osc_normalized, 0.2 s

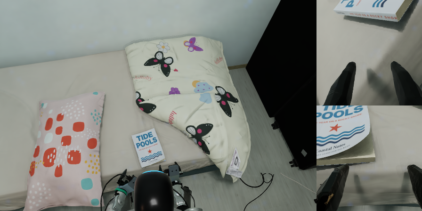R 285 -81 30, 91 21 -36, 18 -98 -12, 77. L 249 129 29, 86 -23 -46, -49 -65 -58, 45. Camera -28 -20 1248, 49 -2 -87, -4 -100 0

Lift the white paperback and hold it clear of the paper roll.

[0.000, 0.000, 0.000, 0.000, 0.000, 0.000, -0.99, -0.003, -0.065, 0.016, 0.268, -0.138, -0.163, 0.11]
